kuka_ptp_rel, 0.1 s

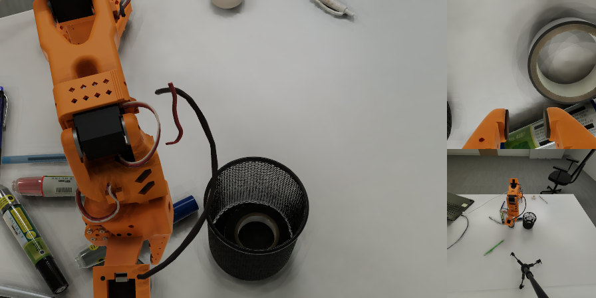R joints -1 42 -45 77 -103, 302 1 64, 28 1 -96, -24 -97 -8, 15. Camera 477 33 581, -44 12 -89, 27 96 0

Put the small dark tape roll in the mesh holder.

PTP_REL {A1 0.02, A2 2.12, A3 -0.20, A4 -2.55, A5 -0.03}
GRIP(15.3)
